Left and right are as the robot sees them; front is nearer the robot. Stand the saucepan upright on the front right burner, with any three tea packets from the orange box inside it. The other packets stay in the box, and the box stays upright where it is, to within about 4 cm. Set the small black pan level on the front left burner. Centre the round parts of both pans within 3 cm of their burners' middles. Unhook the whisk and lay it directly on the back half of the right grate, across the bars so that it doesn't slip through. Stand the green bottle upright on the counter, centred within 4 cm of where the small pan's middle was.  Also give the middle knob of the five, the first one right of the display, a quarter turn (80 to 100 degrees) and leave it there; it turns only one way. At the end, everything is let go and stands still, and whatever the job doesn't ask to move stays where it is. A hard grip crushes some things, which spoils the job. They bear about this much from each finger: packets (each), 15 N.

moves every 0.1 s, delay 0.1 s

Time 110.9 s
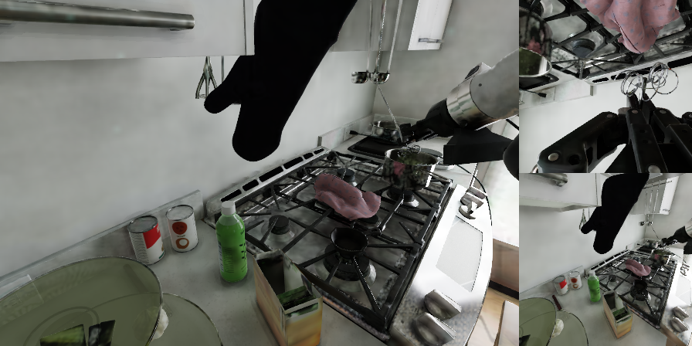C526 R592556402488563577401500484006e656502253

R497517546493496498494
R498519550492496498494
R496516543494497498494
R492517545493496499494
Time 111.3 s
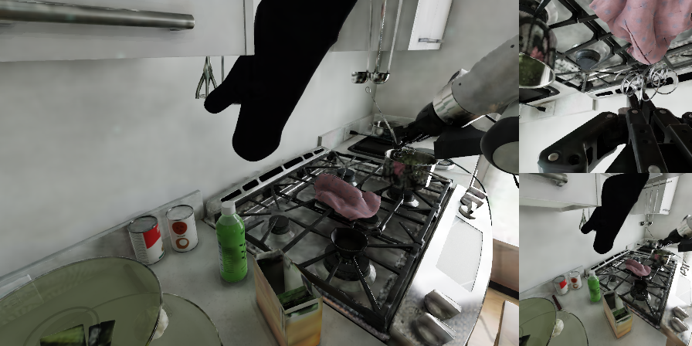C526 R595562412489569572401502483006e654496265

R490519546492496499494
R490521550491495499494
R490518542493496500494
R490520543492496499494
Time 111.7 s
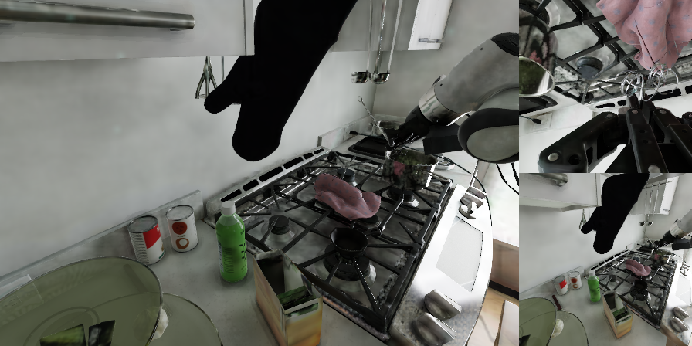C526 R597567423489574566402503480006e652492279

R490522544491497499494
R491524548490497499494
R491519542492497499494
R491520544492497499494
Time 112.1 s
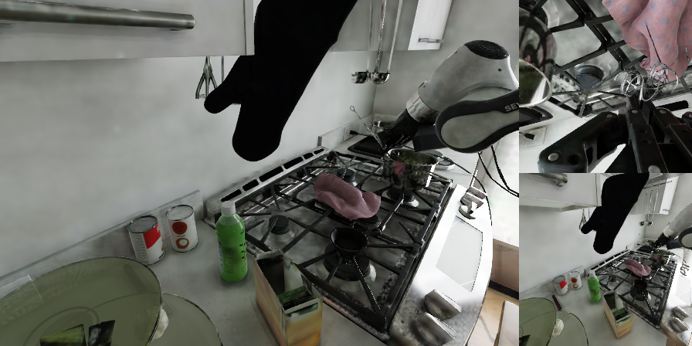C526 R597573433488580559403502478006e649491292

R491522545492497498494
R492524548491497498494
R492520542492497499494
R492522544492497499494
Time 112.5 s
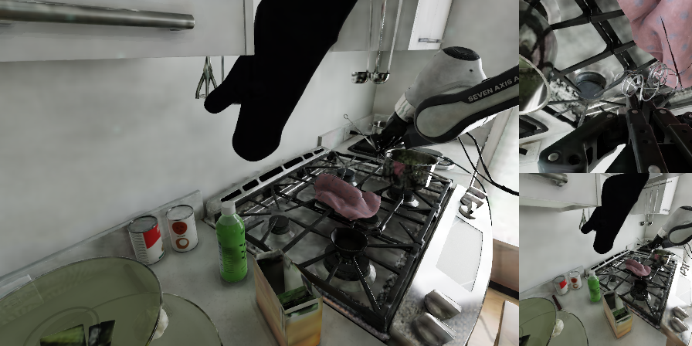C526 R598580442489584553403503475006e645491305

R492523546492497499494
R493525550491497498494
R492521543493497499494
R493523545492497499494
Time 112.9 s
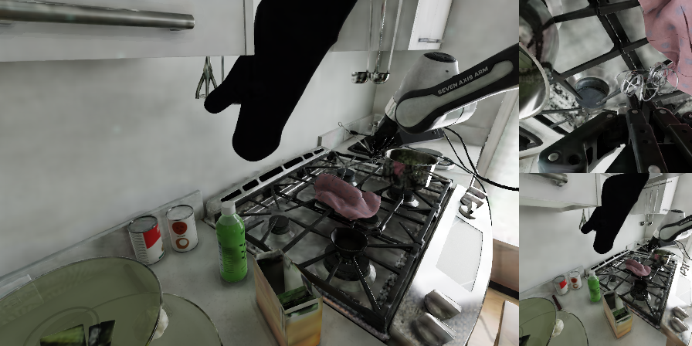C526 R599585452489589545404503472006e640494316

R494525547492497499494
R496527551491497499494
R496523545493498499494
R494528544493498499494
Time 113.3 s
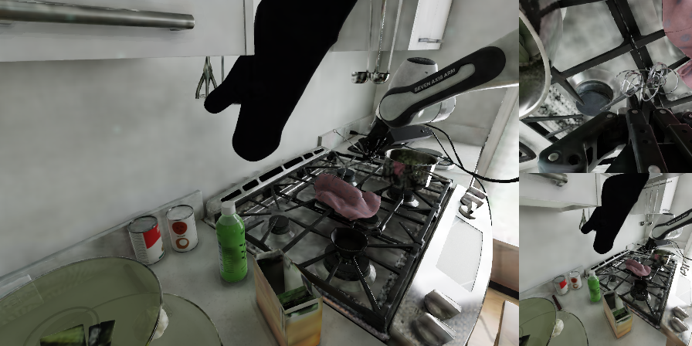C526 R600591462491592538405503470006e636499328

R492533542492498500494
R491538544491497500494
R491532538493498501494
R490534534493498501494
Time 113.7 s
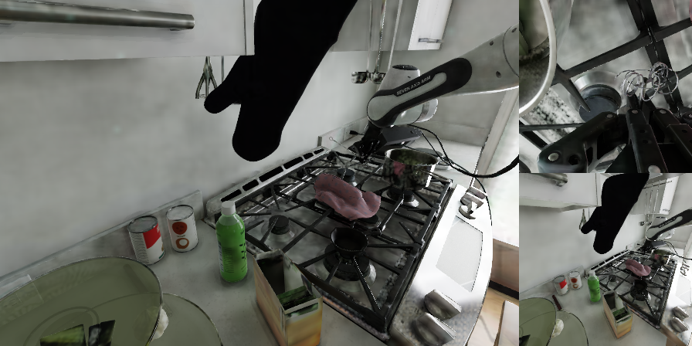C526 R600600472493595529405503468006e633507340

R488534528494498501494
R487532524494498502494
R488530522495498502494
R489526520496499503494
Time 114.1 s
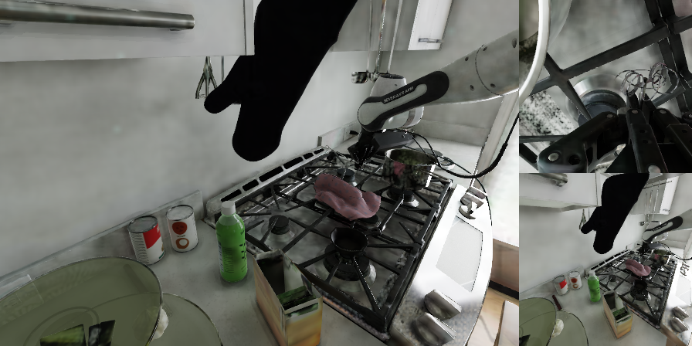C526 R600608476495597524406503466006e631513348

R491522517497499503494
R491519514498499503494
R491517511498500503494
R491515509498500503494
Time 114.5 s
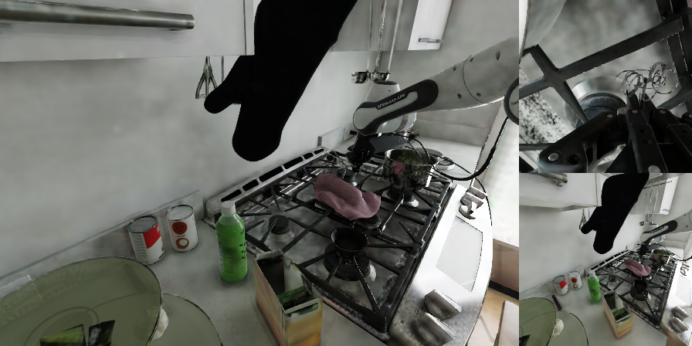C526 R599613479495597522406503465006e630518352

R492515508498500503494
R493516507498500503494
R493515507499500504494
R493513506499500504494
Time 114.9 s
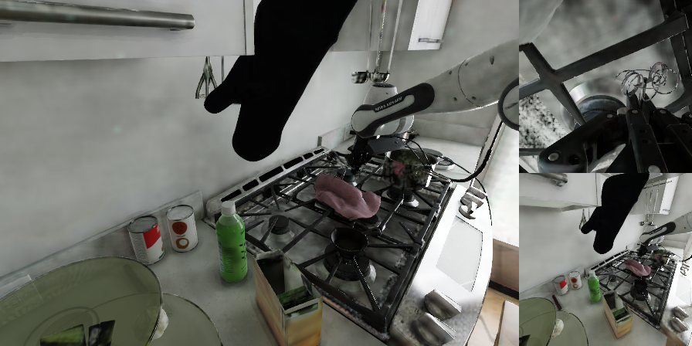C526 R599616480495598521406503465006e629520354

R493510506499500504494e497510507
R493508507500500504494e497509506
R494507507500500503494
R494507507
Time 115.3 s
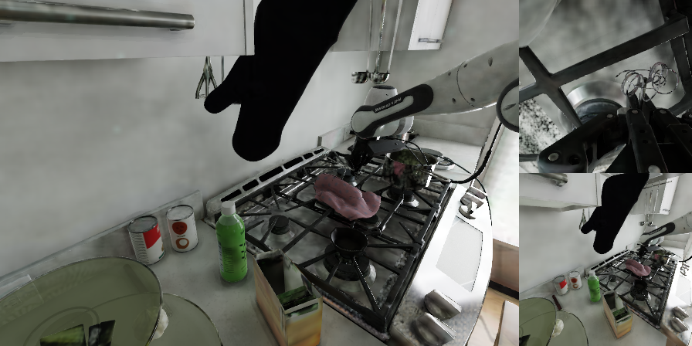C526 R599616480494598521406501465006e629520354

R495507506
R496505505
R498503504
R499501502
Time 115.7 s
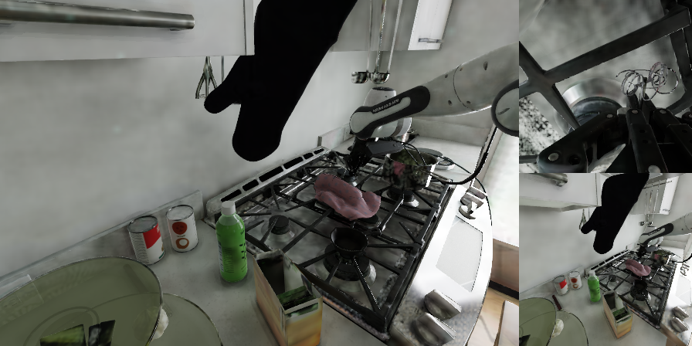C526 R597618481492598520406500465006e629522355

hold
hold
hold
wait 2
R501500499500500500519
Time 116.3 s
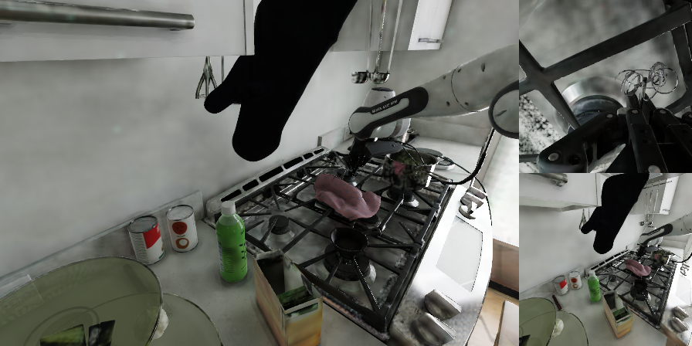C526 R597618482492598521406500465006e628523356

R501500499500500500519
R500500499500500500518
R500500499500500500508
hold
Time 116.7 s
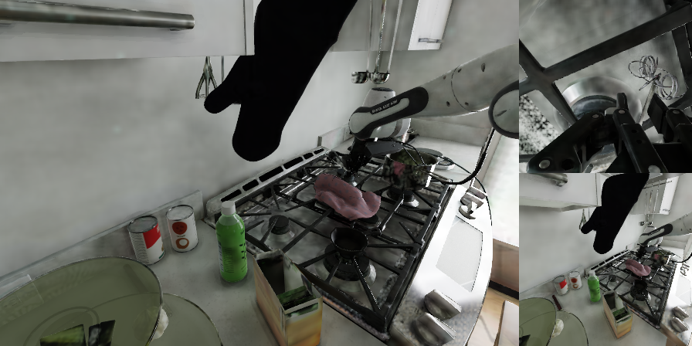C526 R597618482492598521406500465025e628523356

hold
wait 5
R501483497
R501467496
R503447492504502502510
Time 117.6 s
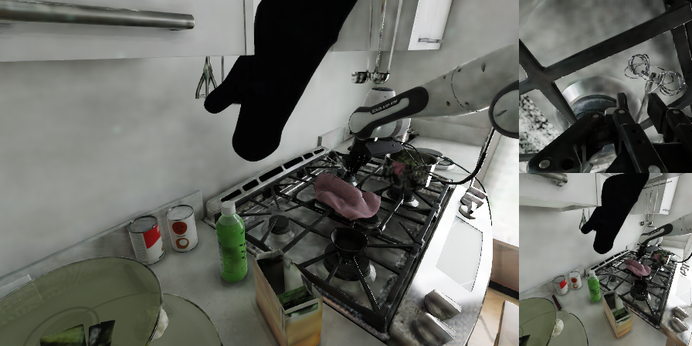C526 R597616482492597522406500465025e629521354

R505432488507504503510
R507426481511506504521
R509426476514508505514
R509434472514509505522
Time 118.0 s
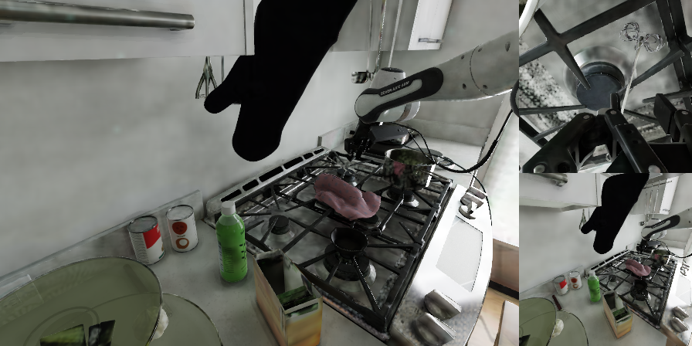C526 R597598483489594531406500467042e630514348

R510442470513509505513
R509464474509507503511
R508483478504504501500
R507497484501503499500
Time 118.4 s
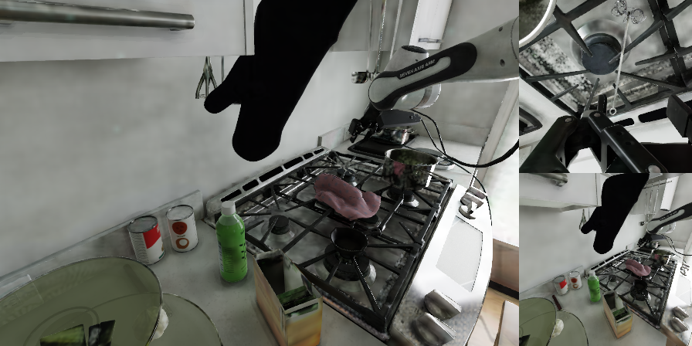C526 R598580478486588545404498473060e634504336

R506502490
R504502494
R503501495
R502499495
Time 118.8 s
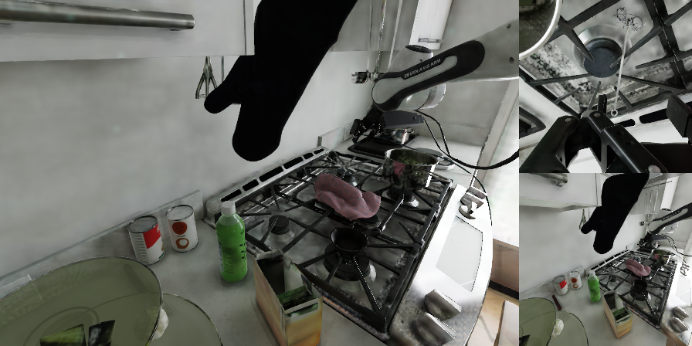C526 R599581477487589545403499474060e634502334

R502498496
R501497498
R501498499
hold
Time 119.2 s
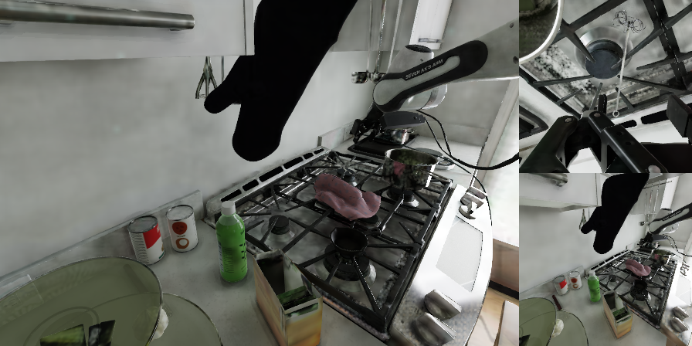C526 R599580475488589545403500475060e635502333

hold
hold
hold
hold
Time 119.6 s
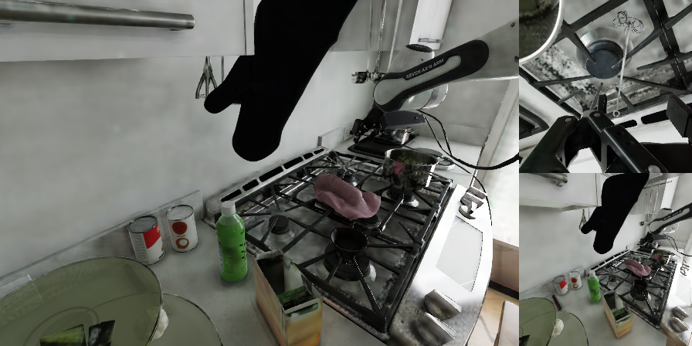C526 R600580475489589545403500476060e635502333

hold
hold
hold
hold
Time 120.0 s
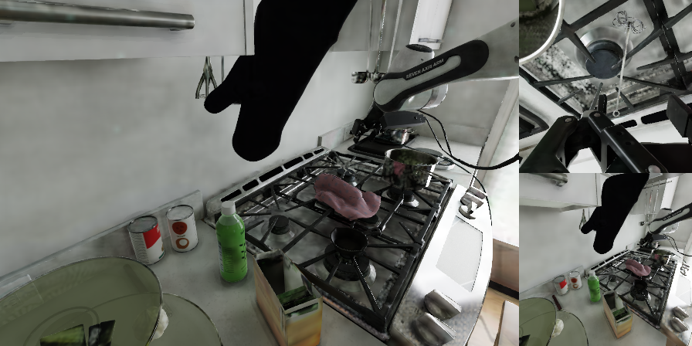C526 R600580475489589545403500476060e635502333

hold
hold
hold
hold
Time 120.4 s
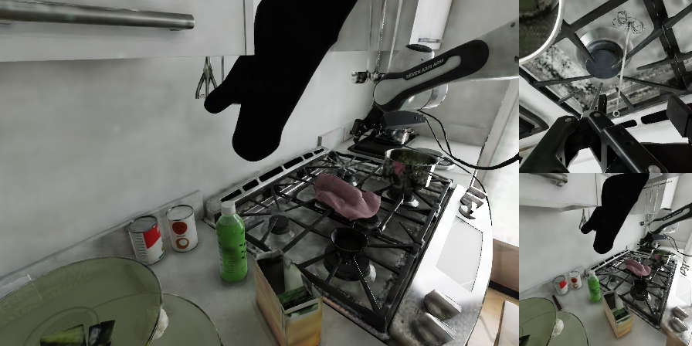C526 R600580475489589545403500476060e635502333

done
